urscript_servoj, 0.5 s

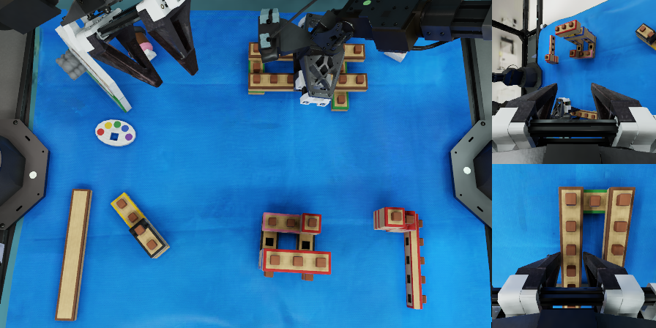R joints -28 13 22 11 42 -35, 174 -91 36, -1 25 -97, 100 -1 -1, 31. L joints 33 -5 1 131 -90 -48, 53 99 324, -60 -46 -65, -1 82 -57, 51. Camera -163 15 770, 23 -1 -97, 0 -100 1
servoj([-0.4896, 0.2329, 0.3858, 0.1870, 0.7268, -0.6077]) # right
rq_move(130) # right
servoj([0.5682, -0.0824, 0.0088, 2.2838, -1.5622, -0.8419]) # left
rq_move(49) # left

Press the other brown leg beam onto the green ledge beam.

servoj([-0.4881, 0.2739, 0.4265, 0.1878, 0.7220, -0.6132]) # right
rq_move(255) # right
rq_move(47) # left
